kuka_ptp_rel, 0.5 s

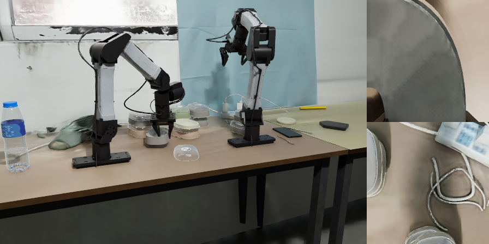R joints -13 76 99 -84 -5 -11, 272 -361 318, 49 -3 -87, -3 -100 2, 98. L joints -70 93 54 -42 -6 -48, 120 37 39, 15 -10 -98, -38 -93 4, 40. Camera -1132 434 429, 90 -35 -25, -36 -93 0

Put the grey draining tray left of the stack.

L: PTP_REL {A1 0.16, A2 2.65, A3 -0.02, A4 0.99, A5 0.17, A6 0.19}
L: GRIP(34.9)
